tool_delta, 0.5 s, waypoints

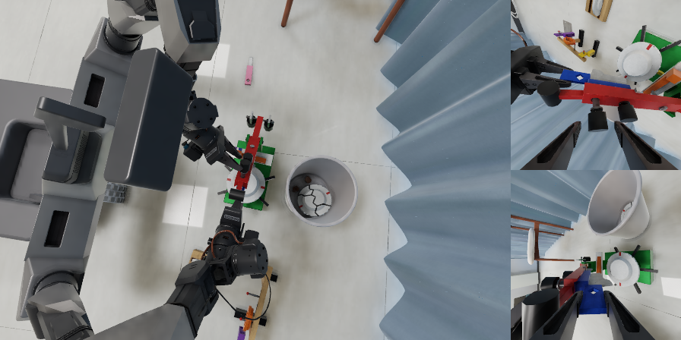R -45 681 22, 18 67 72, -16 74 -65, 28. L -45 648 131, 66 61 -44, -9 64 76, 44. Camera 1080, 0 99 16, 100 0 0

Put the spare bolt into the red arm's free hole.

R500500500500500500472 L475508451480544450501
